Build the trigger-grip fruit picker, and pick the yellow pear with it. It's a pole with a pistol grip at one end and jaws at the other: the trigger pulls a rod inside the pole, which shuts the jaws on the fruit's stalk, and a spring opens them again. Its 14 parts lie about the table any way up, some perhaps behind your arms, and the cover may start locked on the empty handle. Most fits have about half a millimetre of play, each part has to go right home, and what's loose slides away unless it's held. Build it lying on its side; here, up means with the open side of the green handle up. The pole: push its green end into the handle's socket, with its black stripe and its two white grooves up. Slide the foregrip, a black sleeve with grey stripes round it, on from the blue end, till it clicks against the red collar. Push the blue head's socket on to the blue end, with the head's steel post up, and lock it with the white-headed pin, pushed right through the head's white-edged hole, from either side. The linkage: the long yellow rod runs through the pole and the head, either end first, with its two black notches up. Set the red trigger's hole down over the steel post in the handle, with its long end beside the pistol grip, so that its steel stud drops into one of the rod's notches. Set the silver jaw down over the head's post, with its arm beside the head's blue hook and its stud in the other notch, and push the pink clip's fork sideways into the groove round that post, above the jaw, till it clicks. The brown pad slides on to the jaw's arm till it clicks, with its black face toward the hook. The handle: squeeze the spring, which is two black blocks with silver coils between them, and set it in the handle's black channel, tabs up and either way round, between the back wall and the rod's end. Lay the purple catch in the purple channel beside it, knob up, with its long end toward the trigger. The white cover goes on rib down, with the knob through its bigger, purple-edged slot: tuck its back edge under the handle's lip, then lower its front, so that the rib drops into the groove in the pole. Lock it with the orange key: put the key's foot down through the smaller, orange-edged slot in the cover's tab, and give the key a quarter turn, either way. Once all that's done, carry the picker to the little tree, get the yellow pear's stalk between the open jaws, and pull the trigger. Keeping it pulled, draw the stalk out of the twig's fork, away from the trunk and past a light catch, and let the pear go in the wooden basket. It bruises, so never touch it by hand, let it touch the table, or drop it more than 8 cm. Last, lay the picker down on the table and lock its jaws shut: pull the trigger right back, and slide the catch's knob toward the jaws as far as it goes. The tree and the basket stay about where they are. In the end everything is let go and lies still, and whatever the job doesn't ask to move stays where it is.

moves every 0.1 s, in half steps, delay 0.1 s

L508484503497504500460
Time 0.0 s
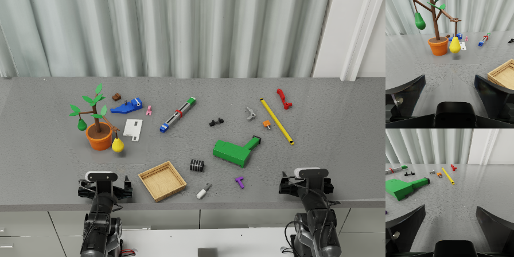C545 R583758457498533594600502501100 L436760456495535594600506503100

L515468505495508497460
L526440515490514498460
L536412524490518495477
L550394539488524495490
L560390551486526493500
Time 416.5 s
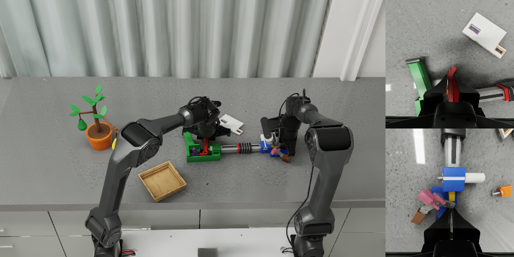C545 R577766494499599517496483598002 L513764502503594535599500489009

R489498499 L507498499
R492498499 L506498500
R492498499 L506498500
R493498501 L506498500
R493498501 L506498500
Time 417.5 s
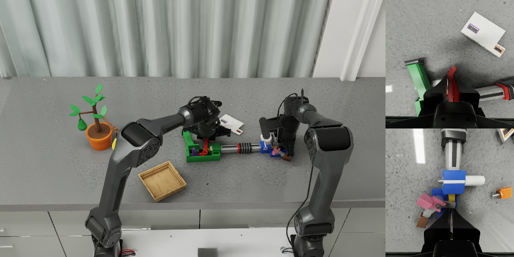C545 R576766494500599517495483598002 L513764502504594535599501487009

L504500499
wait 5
L501502502
L500504503
L498506501
L500508503
L500510503
L500514503
L500512503
L500512503
L498512501
L498510501
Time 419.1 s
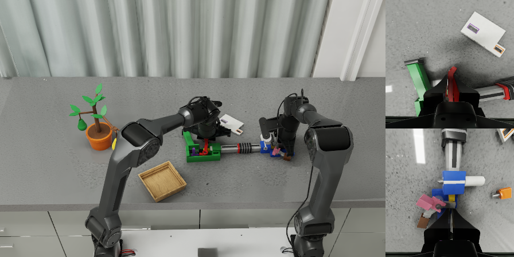C545 R576766494500599517495483598002 L513764502504594535599501487009

L498510504
L497510503
L497508503
L498506501
L498502501
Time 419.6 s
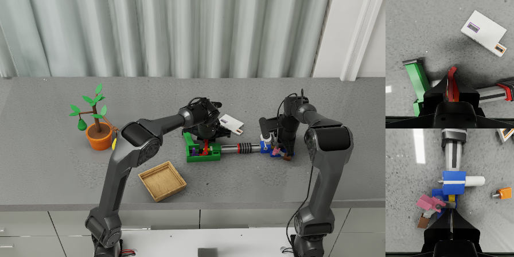C545 R576766494500599517495483598002 L513765502504594535599501487009

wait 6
R504500499 L501502502
R508500501 L503502500
R511500501 L506502500
R516500500 L506502500
R517500501 L508502501
R518500500 L508502501
R521500500 L508502501
R521500500 L506502498
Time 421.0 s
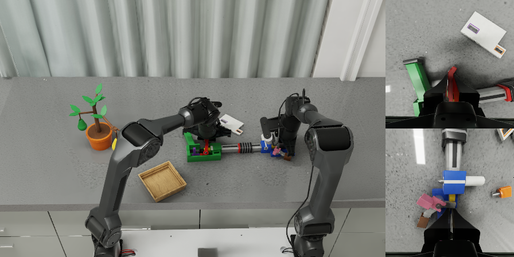C545 R577766494499599517496483598002 L514765502505594535599500488009

R518500500 L503502497
R517500498 L502502496
R516500500 L502502496
R516500500
R516500500
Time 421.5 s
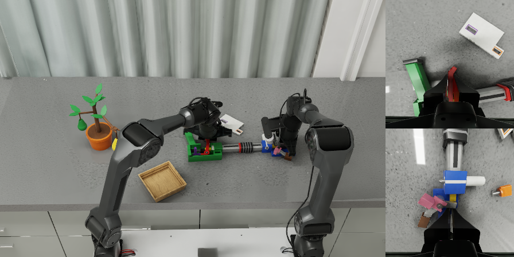C545 R578766494498599517496483598002 L515765502505593536599499488009

R513500500
R507500499 L497502497
R504500499 L497502497
L497502497
L496502498
L497502497
L497502497
L496502498
L499500498500500500521
L499498498500500500521
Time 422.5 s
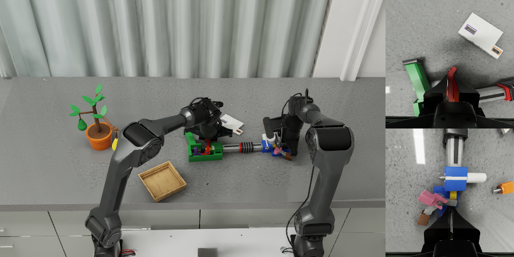C545 R579766494499599517496483598002 L515765502505593536599500487012

L497496500500500500515
L495492504
R513490497 L494470500
R525480495 L492450497
R542484488 L477422491498514501500
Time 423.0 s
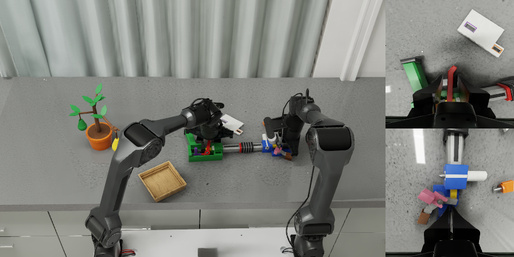C545 R580766494499599517496483598002 L515766502504594534599500487029

R551488483 L461400489496528501500
R548498480 L447402487494546502500
R541508478 L437416488491556502500
R525518486 L436444484492570499500
R512524495 L436462478490578498500
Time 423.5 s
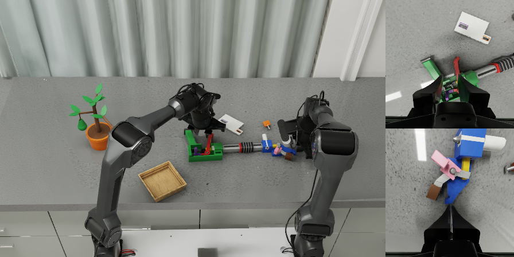C545 R591765490500599516495484599002 L508752498510596526593501462029

R500516503 L441478474493584492500
R497508505 L446486470497584487500
R494504505 L457490471503580482500
R495504504 L464492473507576478500
R495504504 L473498478510568475500
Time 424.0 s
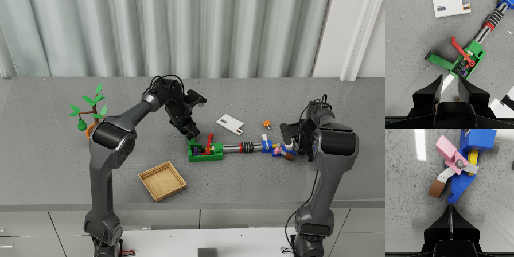C545 R592767489500599517494483598002 L495750493525596511558495419029

R495504504 L483502483513562473500
R495502504 L489512491515552471500
R497502503 L492520494515546471500
L497530497513536473500
L502538499510530475500
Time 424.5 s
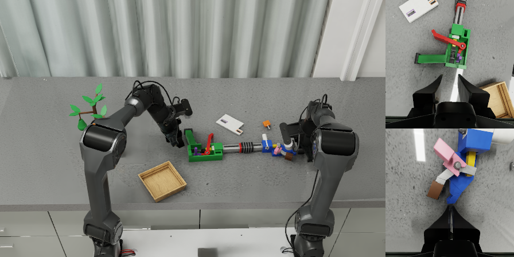C545 R592767489499598517495483598002 L490755489540592504519496402029

L511540501509518479500
L520544501504510483500
L521542503498502486500
L520536501497498487500
L518520500495496488500
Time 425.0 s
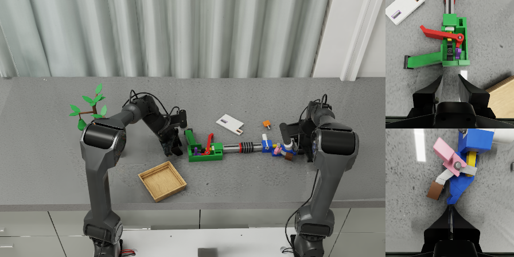C545 R592768489499599517495483598002 L490764489546589504505501400029

L516508500497496490500
L514500498495496491500
L513498497494496490500
L513496497494496490500
L513496497494496490500
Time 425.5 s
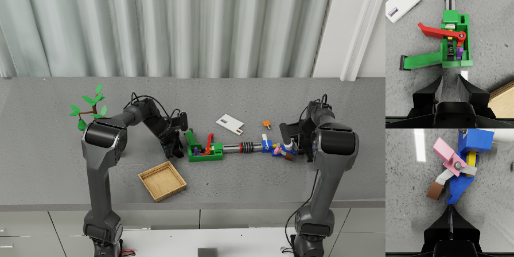C545 R592768489499599517495483598002 L491766490546589504506502400029

L510498497495496491500
L504498499496498495500
hold
hold
hold
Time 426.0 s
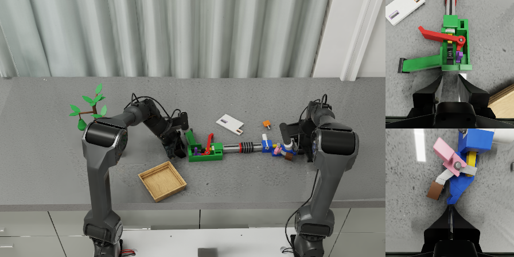C545 R592768489499599517495483598002 L492766489549587503507500400029

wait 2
R501478502500500500540
R503456503500502503540
R474436522506508513540
R448426537511516525540
R414412556516524537530
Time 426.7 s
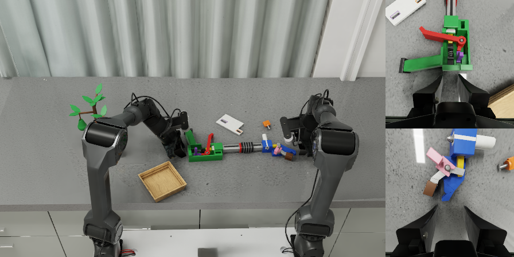C545 R590762492496598519498481598056 L492766490549587503507500400029

R390402565516528547513
R372404565514528556500
R361412562511526562500
R356430560508526564500
R355444559506526569500
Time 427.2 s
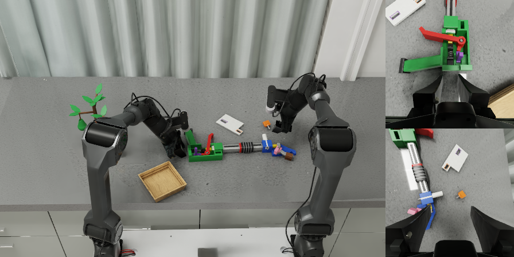C545 R568745506470590532523475594077 L492766490549587503507500400029

R368480561505532567500
R380506566502538564500
R406540560499542554500
R428562548495544546500
R455564536495540534500
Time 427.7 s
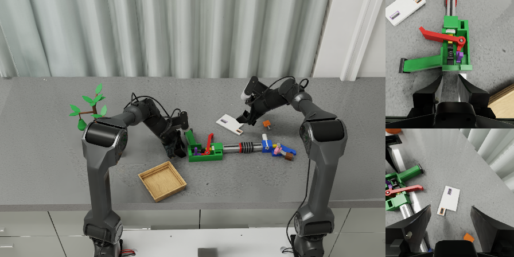C545 R544750518446574540550490586077 L492766490549587503507500400029

R469556529495536525500
R482522518500522516500
R488496508503512510500
R491476502507504508500
R493472498505500506500
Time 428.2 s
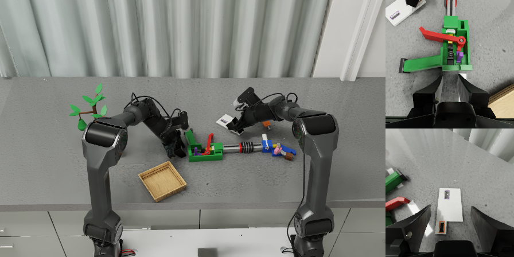C545 R539762522447570547566500575077 L492766490549587503507500400029

R492474497505500506500
R492474497504500505500
R495474497504500505500
R496478498
R497484500
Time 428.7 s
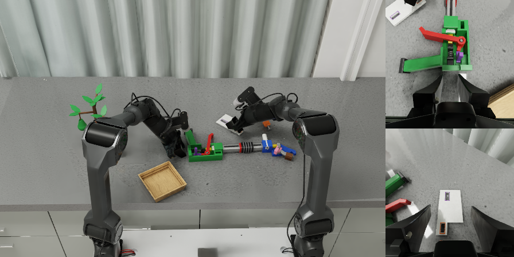C545 R539761522446569548567500574077 L492766490549587503507500400029

R499492498
R499496498
hold
hold
hold
hold
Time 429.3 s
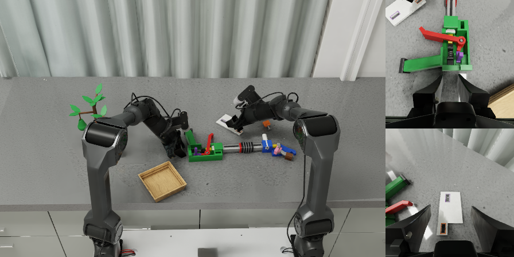C545 R539759522445568549567500574077 L492766490549587503507500400029

hold
hold
R495514507
R491530511
R486544515
R487554516
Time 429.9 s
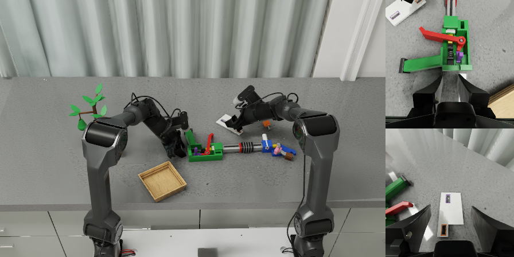C545 R538760523444567549567501575077 L492766490549587503507500400029

R489552515
R491544511
R495532507
R500520503
R500514500
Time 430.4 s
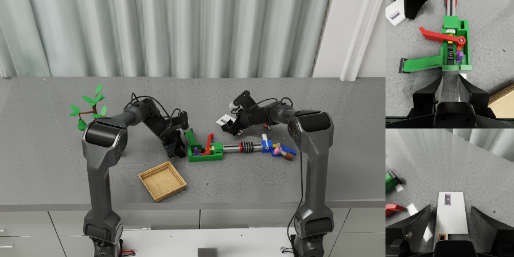C545 R536767525445567549567501574077 L492766490549587503507500400029

R500512500
R500512500
R499514498
R499510498
R500506500
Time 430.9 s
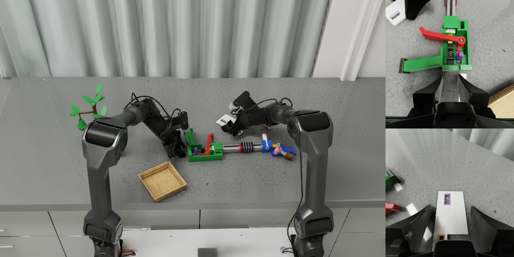C545 R536768525445568549567500574077 L492766490549587503507500400029

hold
hold
hold
hold
R500500500500500500460
R500500500500500500460
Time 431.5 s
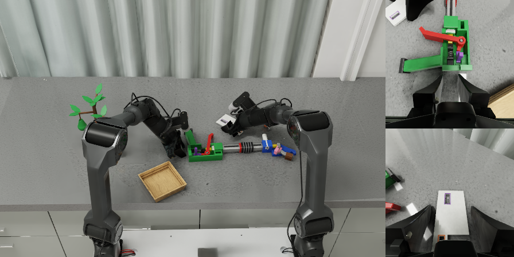C545 R536768525445568549567500574070 L492766490549587503507500400029

R500500500500500500460
R500500500500500500460
R500500500500500500460
R500500500500500500460
hold
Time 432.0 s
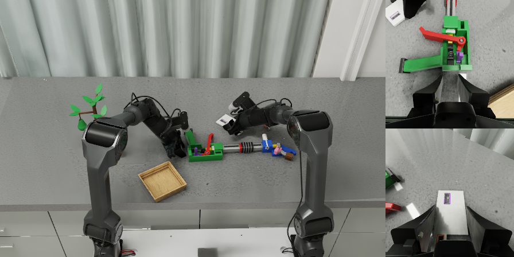C545 R536768525445568549567500574057 L492766490549587503507500400029

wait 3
R499480498
R499460498
R476444476501482502490
R451428455503464503490
R432428427504446502490
R426438411503438500490
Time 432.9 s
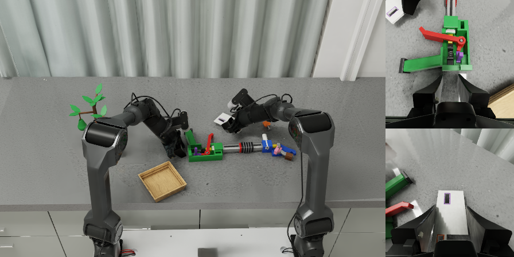C545 R532763521441568542558501581057 L492766490549587503507500400029

R432448403502436499490
R442452402502438499490
R453458406503442497490
R463462411502446499490
R468470417502452499490
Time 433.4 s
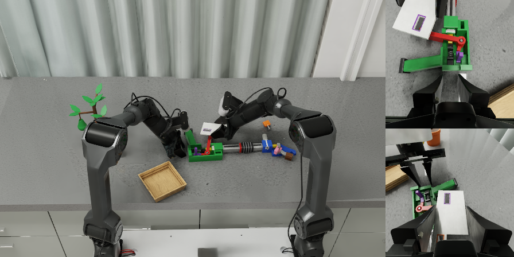C545 R520754502429570513519501598057 L492766490549587503507500400029

R472476421500456500490
R470490441500466500490
R466504458498476501490
R466512476500488503490
R468520488497494503490
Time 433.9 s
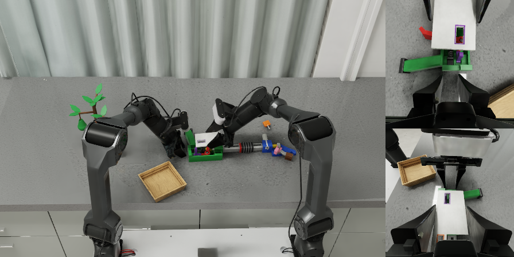C545 R514752489430571496493499600057 L492766490549587503507500400029

R479520494
R486514499495502504490
R492506499495502504490
R493504498495502504490
R493504498495502504490
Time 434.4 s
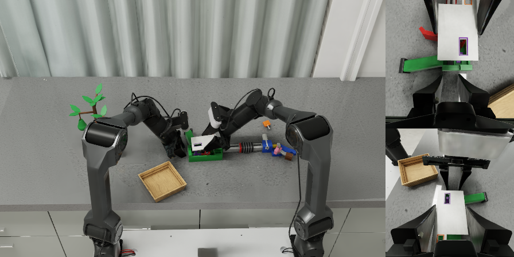C545 R512754488430572494490498600057 L492766490549587503507500400029

R493504498495502504490
R495504497495502504490
R496504498
hold
hold
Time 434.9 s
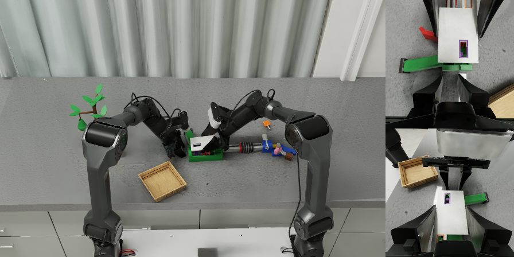C545 R511755488429570494491500600057 L492766490549587503507500400029

hold
hold
R502504499 L503500500500500500487
R502506499500500497490 L507500499500500500487
R503510500 L506500500500500500493
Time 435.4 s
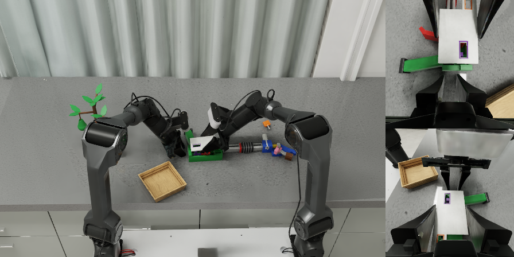C545 R511755488429570494491500600057 L492766490549587503507500400020

R503512500499500496490
R506514500 L504500499
R506514500500500494490 L506500500
R507514499502500493490 L507500499
R507514499502500493490 L507500499
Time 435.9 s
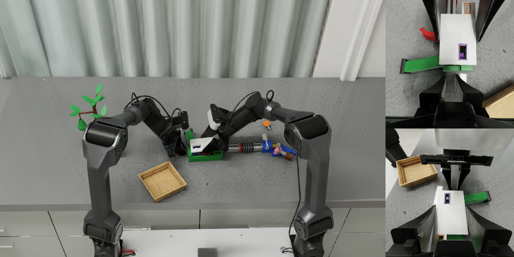C545 R511757488430571494492501600057 L492766490550587503507500400017

R506514500501500492490 L507500499
R504512499501500492490 L508500501
R503512500499500493490 L508500501
R503512500499500493490 L507500502
R501512502500500494490 L505500503
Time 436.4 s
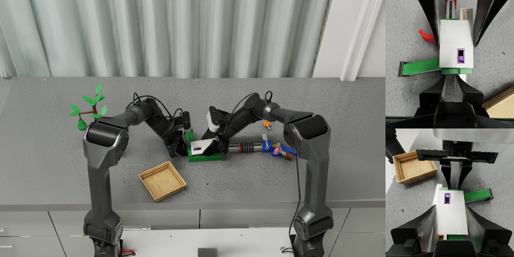C545 R511759488432573494492501600057 L494766490549587503507499400017

R503510503502500493490 L505500503
R503506503 L504500502
R503504503
R503502503
R504502505
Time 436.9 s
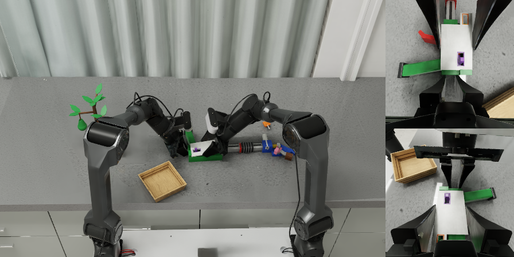C545 R511761488434574494491501600057 L494766490549587502507499400017

R504500505
R504500505
R503500503
hold
hold
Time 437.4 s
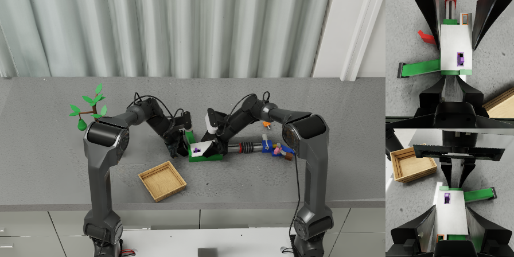C545 R511761488434575494491501600057 L494766489549587502507499400017

hold
R500500503
hold
R497500503
R494500502
R493502501
R492500499
R493500498
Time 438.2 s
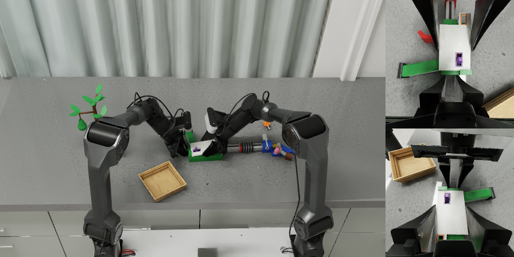C545 R511761489435576495492500600057 L494766489549587502507499400017

R494500500
R496502498
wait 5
R500502500498500504490
hold
R499504498498500507490
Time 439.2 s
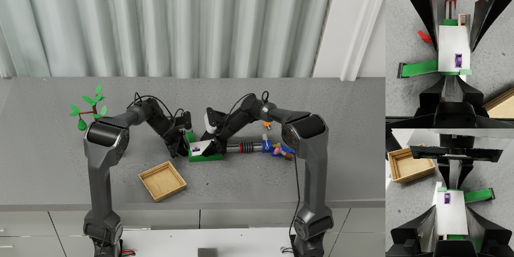C545 R510761489434575495492500600057 L494766489549587502507499400017

R500504497499498508490
R502504496498500510490
R500504494498500510490
R499504496497500508490
R499504496497500508490
